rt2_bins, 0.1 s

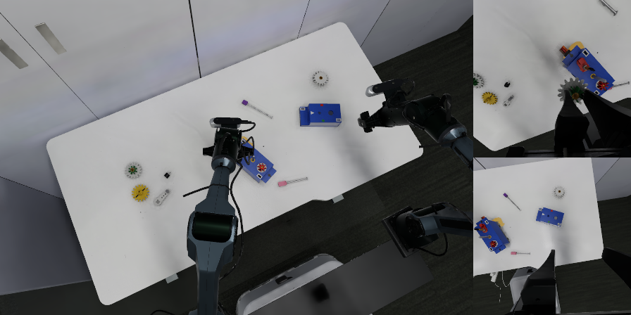R 301 -344 277, 31 -5 -95, -12 -99 2, 84. L 402 63 150, 7 -4 -100, -43 -90 1, 28. Camera 132 192 1229, 23 -13 -96, -43 -90 2

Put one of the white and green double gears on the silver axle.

0 128 128 128 128 128 128 37 125 118 129 127 126 133 224
